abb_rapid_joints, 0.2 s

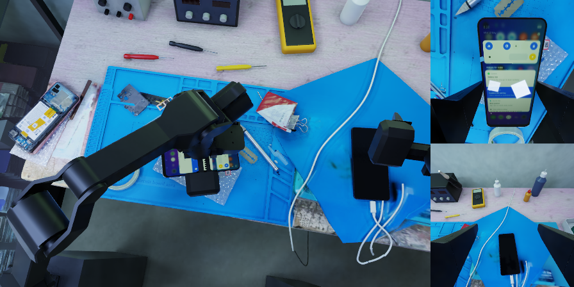R joints -1 69 74 -44 -1 0, 352 -310 289, 78 1 -63, 1 -100 -1, 86. L joints -42 124 100 -66 0 33, 312 36 50, 1 0 -100, -97 -26 0, 71. Camera 121 -26 848, 27 4 -96, 15 -99 0
T_ROB_R: MoveAbsJ [-0.6,69.3,74.0,-43.6,-1.0,0.0], vmax, fine, tool0;
T_ROB_R: g_MoveTo 86.0;
T_ROB_L: MoveAbsJ [-41.7,123.8,100.3,-66.3,-0.3,33.5], vmax, fine, tool0;
T_ROB_L: g_MoveTo 71.0;

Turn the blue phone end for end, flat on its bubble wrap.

T_ROB_L: MoveAbsJ [-41.7,123.0,99.0,-65.9,0.3,4.4], vmax, fine, tool0;
T_ROB_L: g_MoveTo 60.3;
